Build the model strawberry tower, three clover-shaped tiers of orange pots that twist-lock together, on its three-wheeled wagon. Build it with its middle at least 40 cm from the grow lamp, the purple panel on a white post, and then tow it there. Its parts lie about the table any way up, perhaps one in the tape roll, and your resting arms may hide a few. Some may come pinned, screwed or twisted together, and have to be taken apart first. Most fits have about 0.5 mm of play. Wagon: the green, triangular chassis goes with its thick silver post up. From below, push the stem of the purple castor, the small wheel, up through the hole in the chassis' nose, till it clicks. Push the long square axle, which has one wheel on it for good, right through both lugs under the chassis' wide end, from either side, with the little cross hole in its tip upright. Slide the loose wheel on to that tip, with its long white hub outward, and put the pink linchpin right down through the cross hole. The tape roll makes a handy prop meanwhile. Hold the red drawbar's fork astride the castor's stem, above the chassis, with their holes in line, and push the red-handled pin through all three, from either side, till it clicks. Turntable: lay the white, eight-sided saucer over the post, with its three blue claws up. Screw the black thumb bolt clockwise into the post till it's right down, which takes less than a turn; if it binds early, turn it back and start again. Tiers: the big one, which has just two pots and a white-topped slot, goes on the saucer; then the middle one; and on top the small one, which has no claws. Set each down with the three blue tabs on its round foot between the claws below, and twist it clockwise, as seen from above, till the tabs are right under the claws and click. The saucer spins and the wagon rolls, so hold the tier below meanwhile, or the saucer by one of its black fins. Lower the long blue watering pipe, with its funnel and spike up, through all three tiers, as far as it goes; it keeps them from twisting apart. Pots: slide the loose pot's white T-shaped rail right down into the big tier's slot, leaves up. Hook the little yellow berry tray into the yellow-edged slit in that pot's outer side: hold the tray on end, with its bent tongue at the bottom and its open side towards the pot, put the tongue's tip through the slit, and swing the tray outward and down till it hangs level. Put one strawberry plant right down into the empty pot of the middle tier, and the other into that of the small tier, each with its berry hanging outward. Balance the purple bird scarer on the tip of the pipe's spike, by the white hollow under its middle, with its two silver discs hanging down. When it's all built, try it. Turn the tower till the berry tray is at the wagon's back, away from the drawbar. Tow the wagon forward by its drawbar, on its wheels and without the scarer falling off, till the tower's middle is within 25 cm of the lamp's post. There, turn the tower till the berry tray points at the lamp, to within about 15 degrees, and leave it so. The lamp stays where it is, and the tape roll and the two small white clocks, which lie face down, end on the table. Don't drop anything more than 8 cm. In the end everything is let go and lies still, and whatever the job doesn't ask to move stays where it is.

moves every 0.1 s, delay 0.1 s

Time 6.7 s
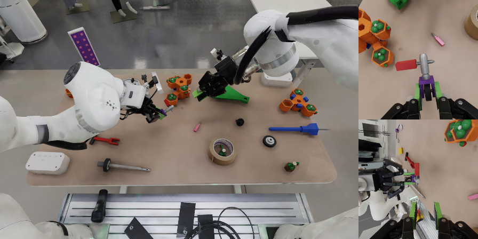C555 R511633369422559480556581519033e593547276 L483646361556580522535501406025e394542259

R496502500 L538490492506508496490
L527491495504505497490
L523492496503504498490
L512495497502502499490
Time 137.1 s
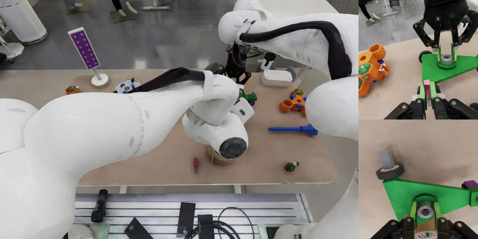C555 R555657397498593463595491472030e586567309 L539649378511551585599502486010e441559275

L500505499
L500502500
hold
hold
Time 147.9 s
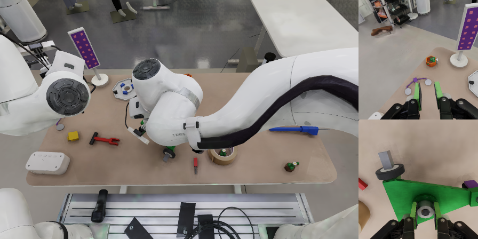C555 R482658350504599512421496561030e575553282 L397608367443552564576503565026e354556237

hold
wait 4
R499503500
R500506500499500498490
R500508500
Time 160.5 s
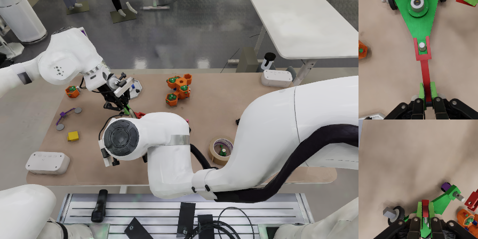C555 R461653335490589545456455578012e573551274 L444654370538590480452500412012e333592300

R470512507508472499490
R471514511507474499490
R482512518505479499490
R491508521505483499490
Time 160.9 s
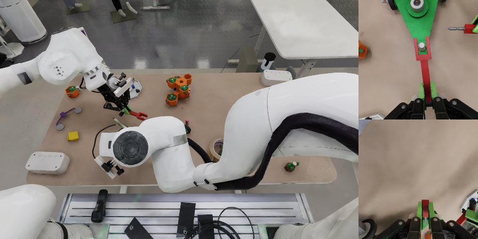C555 R451659339474585547430450552012e570554279 L444654370538590479452500412012e333592300

R501503521503489500490
R504502516502494500490
R504502508501497499490
R500500502
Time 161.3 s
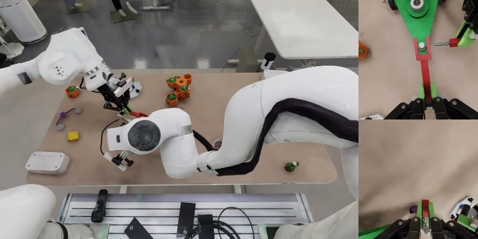C555 R452659346470583547425449542012e570555283 L444654370538590479452500412012e333593300

R499501498
hold
hold
L501502500499501499490
L502505501498502499490
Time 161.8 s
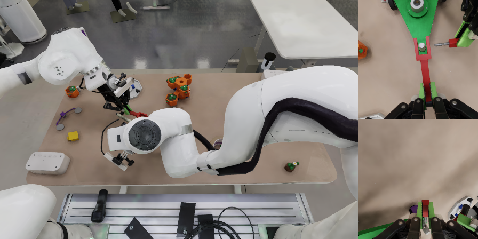C555 R452659345470583547424449542012e570555283 L444654370538590479452500412012e333593301

L502505502
L503505502
L502505501
L500505500
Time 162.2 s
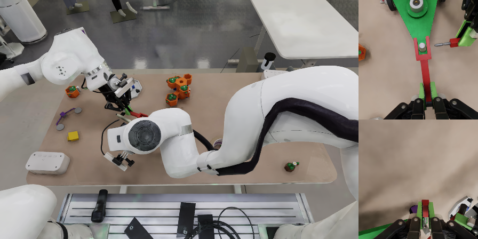C555 R452659345470583547424449542012e570555283 L444656371538590477450499413012e333594302

L501503501
hold
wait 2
L501503501500501499490
L501506501501501498490
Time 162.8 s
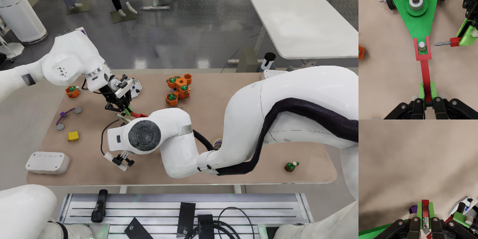C555 R452659345470583547424449542012e570555283 L445657371538589477450499413012e333595302

L501510501
L501511500
L500507499
L500505500
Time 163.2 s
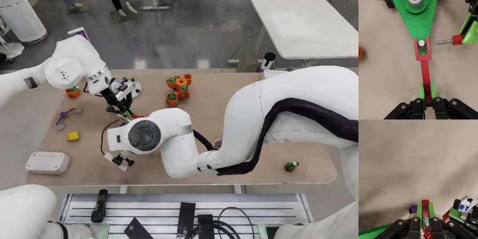C555 R452659345470583547424449542012e570555283 L445661371540589477450500414012e333596302

L500506500
L500508500
L501508500
L501507500
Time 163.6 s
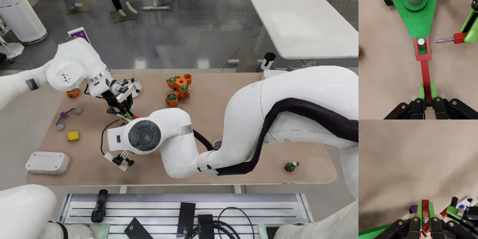C555 R452659345470583547424449542012e570555283 L445663371540589477450500414012e332597303

L501505500
hold
hold
hold
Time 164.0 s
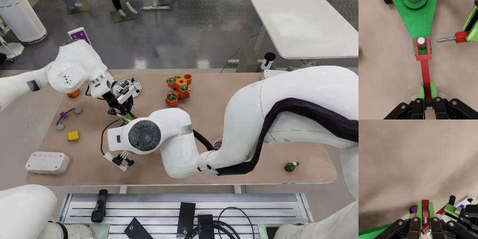C555 R452659345470583547424449542012e570555283 L445664371540589477450500414012e332597303

L499499500499499501490
L499497500
L499497500
L500498500
hold
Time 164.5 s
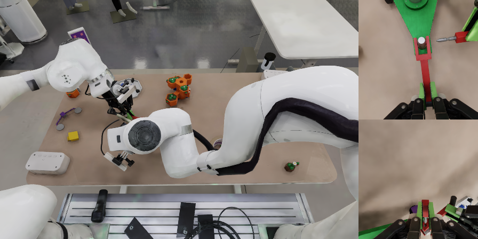C555 R452659345470583547424449542012e570555283 L445664371539589477450500413012e333597303

hold
hold
hold
hold
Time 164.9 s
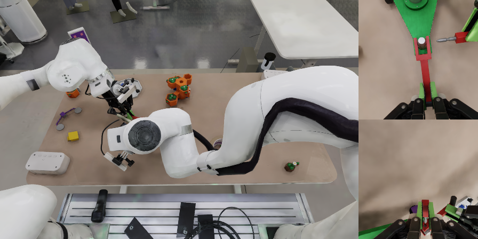C555 R452659345470583547424449542012e570555283 L445664371539589477451499413012e333596303

hold
R501500502500500502490
R502501505501501503490
R504502506
R504501505
R501499502
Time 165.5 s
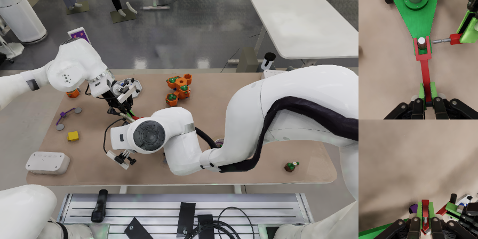C555 R453660347468582548426447542012e570555283 L445664371539589477451499413012e333596303

hold
hold
hold
R502500502
R504501504501500501490
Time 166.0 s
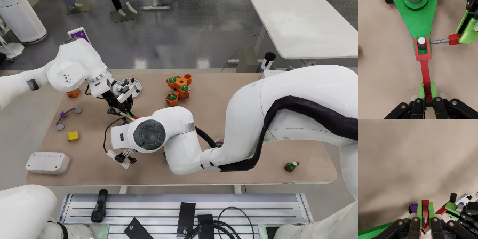C555 R453660348468582548426447542012e570555284 L445664371539589477450499413012e333596303

R505501506
R505500506
R504499504
R502500502
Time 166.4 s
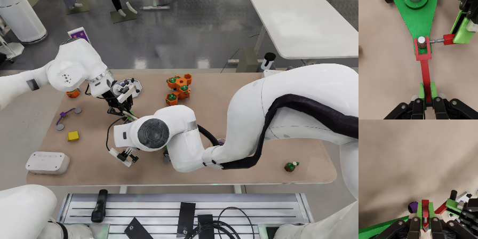C555 R454660350468581549427446541012e570555284 L445664371539589477450499413012e333596303

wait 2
R502500501
R503500504
R504500507
R505500508
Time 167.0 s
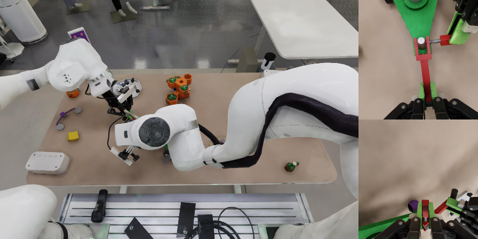C555 R455660351468581549427446541012e571555284 L445664371539589477450499413012e333596303

R503500505
R503500504
R503500505
R503500506
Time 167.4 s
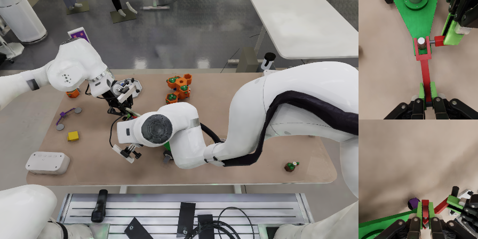C555 R456660353467581549427446541012e571555285 L445664371539589477451499413012e333596303

R505500508
R504500507
R502500503
R501500503
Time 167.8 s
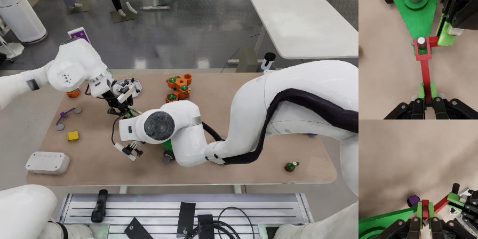C555 R457660355467581549427446541012e572555285 L445664371539589477451499413012e333596303

R501500502
R501500502
R501500502
R501500502
R501500502
R501500502
R501500502
R501500502
R501500502
R501500502
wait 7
R501500501500500499516 L499500499499500500516
R501500501500500499516 L500500499499500500516
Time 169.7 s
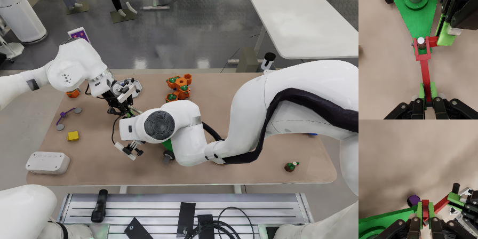C555 R457660355467581548426446541012e572555285 L445664371539589477451499413012e333596303

R501500501500500500516 L500500499500500500516
R497500496499499501507 L502499505501498499508
R499501496 L500500503
hold
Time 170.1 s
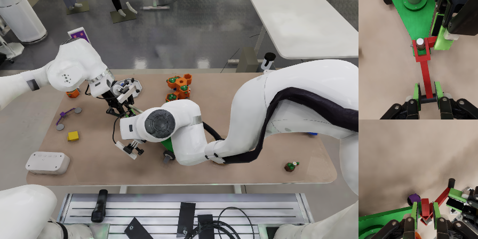C555 R458660356468582548426447541028e572556285 L445664370539589476451498413028e333596303

hold
hold
hold
hold
hold
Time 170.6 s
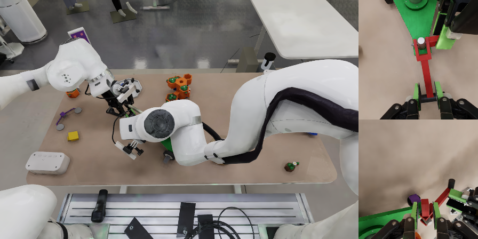C555 R457660355468582548426447541028e572556285 L445664371539589477451499413028e333596302

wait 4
L493486503
L487472507
L482464510503490502500
L483467510505480504500
L486475510508473504510
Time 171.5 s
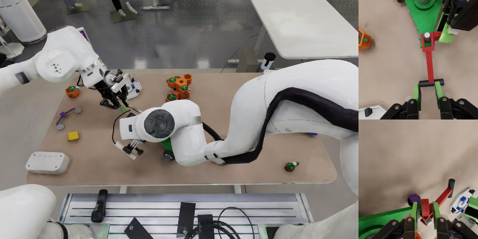C555 R457660355468582548426447541028e572555285 L439652376540591486465501406028e332591297

L485479512508471504510
L482486513508470504509
L479489509508470504500e505468461
L475494503508469503500e507467454
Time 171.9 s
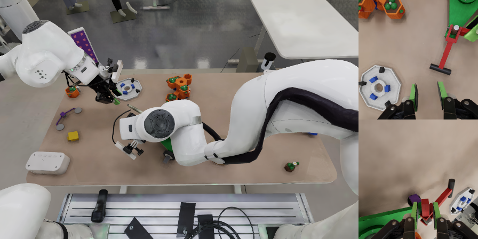C555 R457660355468582548426447541028e572555285 L432644382535593513508511401038e331580283

L472497496508469503500
L472500494507469502500
L473499495507468502500
L478500506506468502500
